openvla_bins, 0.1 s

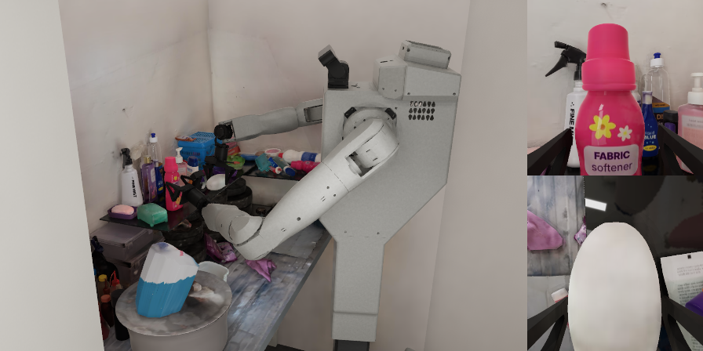R -197 23 2166, -13 99 4, -92 -13 37, 83. L -337 22 1926, -75 -55 38, 58 -28 76, 77. Base. Camera 1077, 0 -94 -34

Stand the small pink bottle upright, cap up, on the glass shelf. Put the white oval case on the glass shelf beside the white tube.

128 128 127 128 128 128 236 129 128 128 128 128 127 222 128 128 128
